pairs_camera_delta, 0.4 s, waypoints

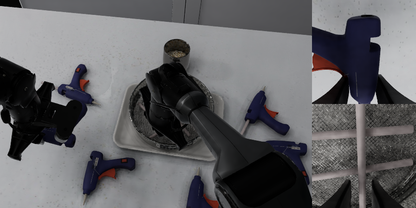R 10 62 794, -6 49 87, 53 75 -39, 20. L -243 61 718, -6 45 89, -27 85 -44, 30. Camera 718, 0 -57 -82

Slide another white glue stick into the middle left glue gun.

R: position x=+0 y=+3 z=+6 rotation rx=-0.1 ry=+0.1 rz=-0.1 grip=-1 | L: position x=+8 y=+2 z=-2 rotation rx=+1.1 ry=-0.5 rz=-2.9 grip=-30
